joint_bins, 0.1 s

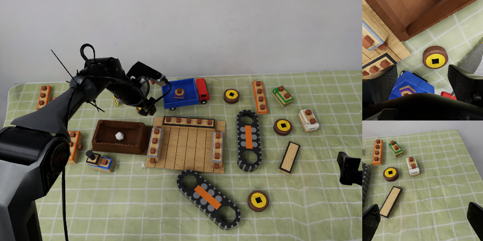R joints -32 43 -28 33 34 -40, 234 -352 204, 77 -9 -64, -11 -99 0, 100. L joints -11 124 -98 -12 51 30, 481 153 72, 25 -21 -95, 60 80 -2, 77. Camera 13 -3 711, 54 5 -84, 1 -100 -5

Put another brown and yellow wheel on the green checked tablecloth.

128 128 128 128 128 128 255 129 129 127 127 128 126 199
